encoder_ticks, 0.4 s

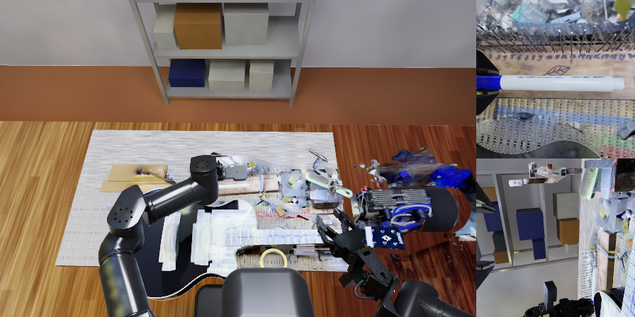R joints -47 -106 86 -156 105 14 29, 356 -204 308, 88 39 -28, -37 92 13, 52. L joints -75 28 -98 -82 16 58 -52, 541 160 65, 12 1 -99, -99 -9 -12, 14. Camera 70 33 1198, 47 3 -88, 3 -100 -2
1513,847,3022,268,3238,2204,2381,52,1197,2371,933,1114,2229,2709,1461,14

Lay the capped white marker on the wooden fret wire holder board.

1513,847,3022,268,3238,2204,2381,52,1217,2358,933,1151,2225,2686,1472,0
